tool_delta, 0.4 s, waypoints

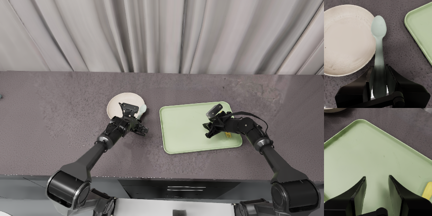R 212 791 458, -47 72 52, 71 -4 70, 37. L -124 810 461, 12 84 53, 94 7 -33, 21. Camera 878, 0 83 56, 100 0 0

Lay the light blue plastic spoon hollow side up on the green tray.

R515453511525500484501 L501533494471508531496
